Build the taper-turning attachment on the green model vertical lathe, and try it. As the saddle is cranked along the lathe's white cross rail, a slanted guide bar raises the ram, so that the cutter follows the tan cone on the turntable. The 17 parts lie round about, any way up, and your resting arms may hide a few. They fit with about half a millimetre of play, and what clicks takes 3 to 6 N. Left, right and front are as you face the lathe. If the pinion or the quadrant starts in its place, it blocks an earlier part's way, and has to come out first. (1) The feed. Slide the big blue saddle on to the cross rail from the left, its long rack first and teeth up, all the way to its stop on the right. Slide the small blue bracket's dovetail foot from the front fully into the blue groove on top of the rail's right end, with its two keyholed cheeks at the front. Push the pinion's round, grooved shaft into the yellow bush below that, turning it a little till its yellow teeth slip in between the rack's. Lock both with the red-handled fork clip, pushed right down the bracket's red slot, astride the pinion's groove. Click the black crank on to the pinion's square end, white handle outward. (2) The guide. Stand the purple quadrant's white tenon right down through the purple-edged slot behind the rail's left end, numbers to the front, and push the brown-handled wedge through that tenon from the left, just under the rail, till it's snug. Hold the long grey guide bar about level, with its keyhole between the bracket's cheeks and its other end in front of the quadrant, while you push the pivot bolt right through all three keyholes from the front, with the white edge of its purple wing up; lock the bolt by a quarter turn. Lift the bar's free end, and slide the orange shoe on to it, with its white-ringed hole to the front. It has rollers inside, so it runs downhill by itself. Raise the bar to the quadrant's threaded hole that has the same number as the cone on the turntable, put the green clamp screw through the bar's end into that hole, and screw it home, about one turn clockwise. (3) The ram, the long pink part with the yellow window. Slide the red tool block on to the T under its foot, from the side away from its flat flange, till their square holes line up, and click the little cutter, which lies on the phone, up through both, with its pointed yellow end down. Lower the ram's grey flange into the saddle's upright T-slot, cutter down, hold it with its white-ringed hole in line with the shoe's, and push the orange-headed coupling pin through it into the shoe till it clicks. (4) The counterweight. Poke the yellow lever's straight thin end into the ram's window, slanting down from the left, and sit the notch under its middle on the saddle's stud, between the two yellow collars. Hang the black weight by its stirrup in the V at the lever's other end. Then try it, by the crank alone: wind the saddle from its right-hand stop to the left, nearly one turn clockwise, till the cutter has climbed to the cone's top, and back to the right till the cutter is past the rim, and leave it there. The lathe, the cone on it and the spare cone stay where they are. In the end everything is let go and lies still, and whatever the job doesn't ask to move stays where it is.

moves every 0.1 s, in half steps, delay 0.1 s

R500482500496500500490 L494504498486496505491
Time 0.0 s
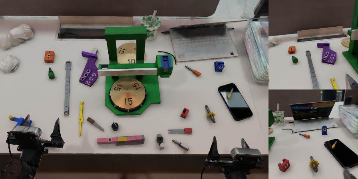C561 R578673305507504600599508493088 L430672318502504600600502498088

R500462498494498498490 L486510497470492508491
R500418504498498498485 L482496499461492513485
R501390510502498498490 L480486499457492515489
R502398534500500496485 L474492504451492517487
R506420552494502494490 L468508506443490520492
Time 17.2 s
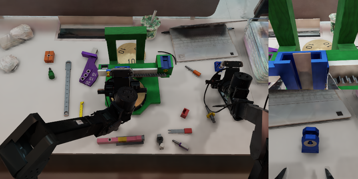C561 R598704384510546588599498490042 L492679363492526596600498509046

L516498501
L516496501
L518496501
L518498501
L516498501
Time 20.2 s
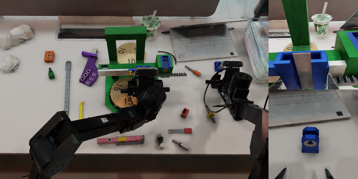C561 R598704384510546588599498490042 L512679364492526596600498509046

L514496501
L514496501
L516496501
L514496501
L514496503500498498500
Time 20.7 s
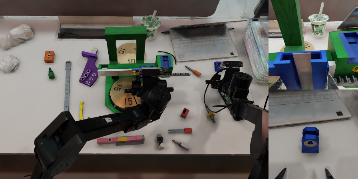C561 R598704384510546588599498490042 L516679364492525596600498509046

L516496503
L514496503500498500500
L506496502
L504496502
L504496502
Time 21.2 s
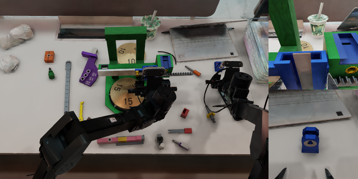C561 R598704384510546588599498490042 L518679364490525596599499511046

L504496502
L504496502
L504496502
L504496502
L504496502
L504496502500502498514
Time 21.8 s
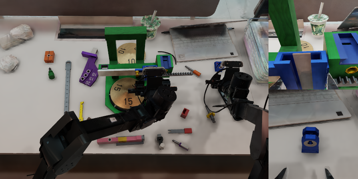C561 R598704384510546588599498490042 L518679364490525596599499511046

L504496502500502500509
hold
L498504498
L498504498
L498504500
L498504500
L498504500
L498504498
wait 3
R506510526498502502500
R511520549
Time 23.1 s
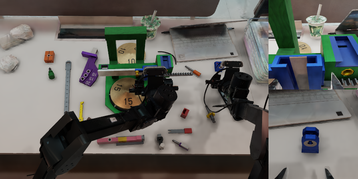C561 R598704386510546588599498490042 L519678365491525596599497510055

R510532553
R507540544
R504528534
R502520526
R501514514
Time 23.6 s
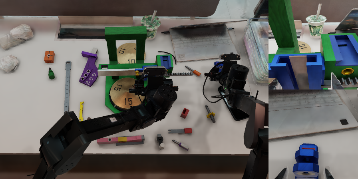C561 R600709397510546588599499490042 L519679364491525596599498510055

R502512504
R502510500500500502470
R502508500500500500470
R502508500500502500483
R502508500500502500487
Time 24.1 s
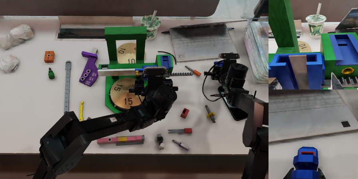C561 R600709397510546588599499490026 L519679364491525596600498510055

R502508498498500500487
R500508498498500500487
R500508498
R500506498
R500506498
R500506498
R500506498
R500506498
R500504498
R500504498
R500506498
R500504498
R500504498
R500504498
R500504498
R500504498
R500504498
R500504498
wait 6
R502486494496502502490 L496494474500496498500
R501468490492502503490 L492488448500492496500
R481440479492502503490 L488486417
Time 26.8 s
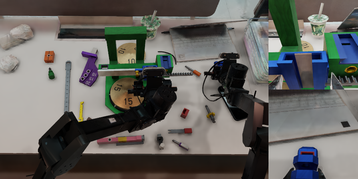C561 R600709396510549587599499489026 L517677361488525596599498513055

R462408476 L485490397500500498500
R444376474506500500490 L473496398
R428350475514496499490 L466500406498502500500
R425350465518498499490 L465504424
R427362457516498499490 L468506438
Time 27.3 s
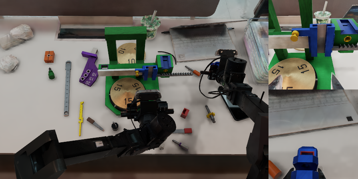C561 R586692385509556582600498490026 L510675338490526596599497511055

R421376453514500501490 L475508454500502500500
R417382452514500501490 L479508463
R410390450516498501490 L491506481
R402394448516496501490 L497502492
R402398448518498503490
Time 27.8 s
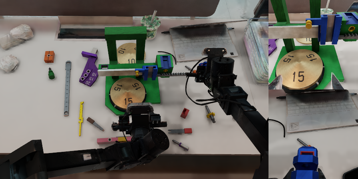C561 R566674370507556582600497494026 L506676330491526596599497511055

R402398448522498504490
R403416456524496506490 L502504498
R405432462525494508490 L502504498
R418470477521494509490 L502504498
R433494492518496507490
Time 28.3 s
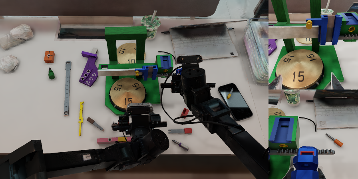C561 R541666356501552585600497501026 L506675330491526596599497511055

R448504504517498507490
R452506507514498505490
R469484522515500507490
R486464537517502509490
R494452534519502509490
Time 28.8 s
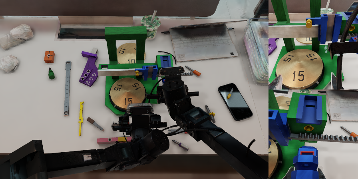C561 R534676355500554584600494504026 L506676330490526596599497511055

R492448525519502511490
R489452519517500509490
R489452517517500509490
R489452517517500509490
R489454517517500509490
R493462513515500507490
